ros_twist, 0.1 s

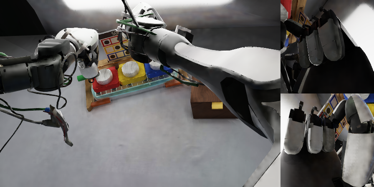R 580 13 102, -13 22 -97, -86 -52 0, 0, tips 40 86 64, 41 61 70, 22 76 5, 36 77 -8, 48 76 -26. L 525 160 100, 18 -47 -87, 96 28 5, 0, tips 36 -79 60, 36 -52 62, 23 -70 6, 37 -68 -8, 51 -65 -21. Camera 6 -211 719, 56 29 -77, 20 -96 -22

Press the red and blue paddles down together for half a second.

right_twist: {linear: {x: 0.000, y: 0.000, z: 0.000}, angular: {x: 0.00, y: 0.00, z: 0.00}}
right_gripper: {position: 0.000}
right_thumb: {thumb_x: 0.000, thumb_y: 0.000, thumb_z: 0.000}
right_index: {index_x: 0.000, index_y: 0.000, index_z: 0.000}
right_middle: {middle_x: 0.000, middle_y: 0.000, middle_z: 0.000}
right_ring: {ring_x: 0.000, ring_y: 0.000, ring_z: 0.000}
right_little: {little_x: 0.000, little_y: 0.000, little_z: 0.000}
left_twist: {linear: {x: 0.001, y: -0.003, z: 0.000}, angular: {x: 0.00, y: 0.00, z: 0.00}}
left_gripper: {position: 0.000}
left_thumb: {thumb_x: 0.000, thumb_y: 0.000, thumb_z: 0.000}
left_index: {index_x: 0.000, index_y: 0.000, index_z: 0.000}
left_middle: {middle_x: 0.000, middle_y: 0.000, middle_z: 0.000}
left_ring: {ring_x: 0.000, ring_y: 0.000, ring_z: 0.000}
left_little: {little_x: 0.000, little_y: 0.000, little_z: 0.000}
